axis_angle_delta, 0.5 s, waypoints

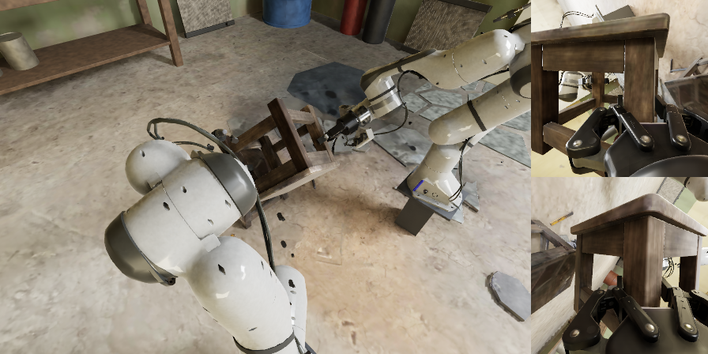R 347 -103 517, 21 94 -27, -42 33 84, 59. L 443 171 492, -26 -91 -32, 51 15 -85, 54. Camera -89 596 1214, 48 -47 -74, -69 -72 0

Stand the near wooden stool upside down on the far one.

right position: 10.4 -0.6 1.5; rotation: -0.20 -0.98 -0.07 25.2; gripper: 1.8
left position: 11.8 -0.9 1.6; rotation: -0.31 -0.95 0.05 27.6; gripper: 1.3
